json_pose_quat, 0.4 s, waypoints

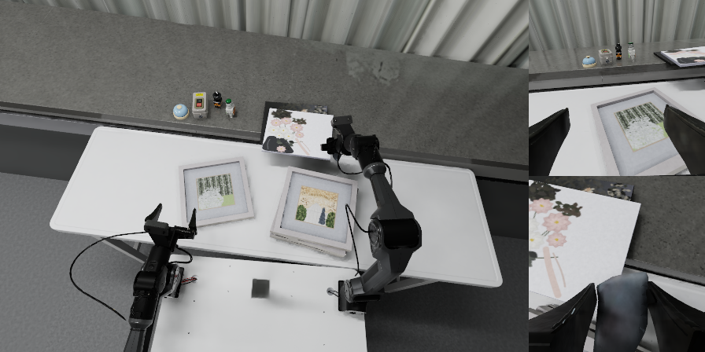R 465 -224 189, 62 8 -78, 19 -98 4, 46. L 183 277 167, 99 -5 -15, -7 -100 -7, 100. Camera -110 6 1001, 46 1 -89, 7 -100 2
{"right": {"position": [0.465, -0.224, 0.189], "rotation": [0.010, -0.939, -0.095, -0.330], "gripper": 0.046}, "left": {"position": [0.183, 0.277, 0.167], "rotation": [0.007, -0.758, 0.049, -0.651], "gripper": 0.100}}

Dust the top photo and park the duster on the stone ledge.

{"right": {"position": [0.524, -0.266, 0.190], "rotation": [0.008, -0.941, -0.080, -0.329], "gripper": 0.000}}
